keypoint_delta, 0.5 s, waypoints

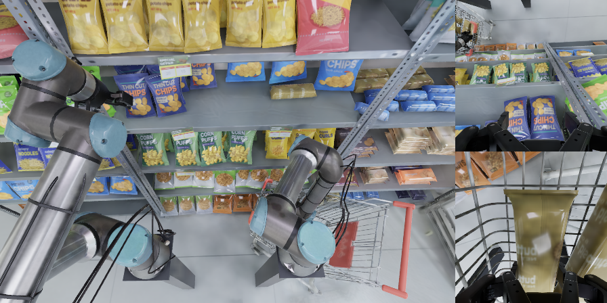R 277 1588 474, -30 88 -38, 92 16 -37, 59. L -343 569 521, 1 89 45, -100 1 1, 88. Camera 877, 1 85 53, 100 -1 0

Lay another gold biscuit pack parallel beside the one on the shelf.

R525318476510504493505501505
